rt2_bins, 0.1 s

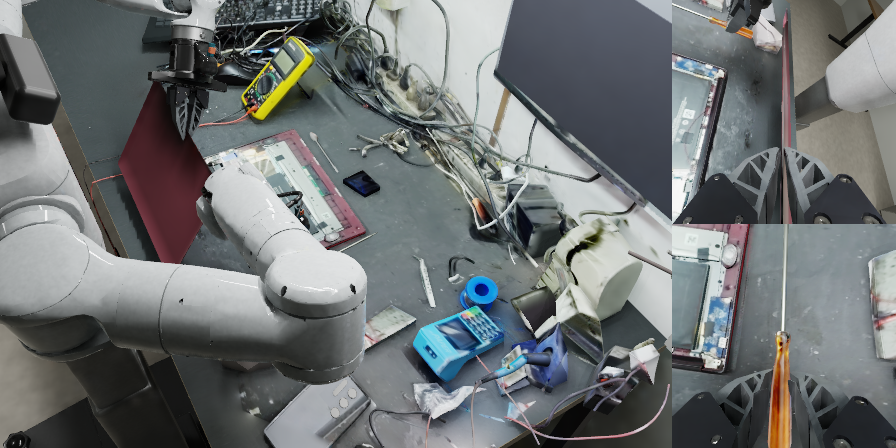R 312 -77 78, 26 2 -97, 8 -100 0, 18. L 263 214 213, -44 -56 -70, -86 2 52, 3. Camera 84 -673 1001, 31 55 -77, 87 -49 0

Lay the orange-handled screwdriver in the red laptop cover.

0 128 128 128 128 128 128 255 125 129 124 128 130 128 255
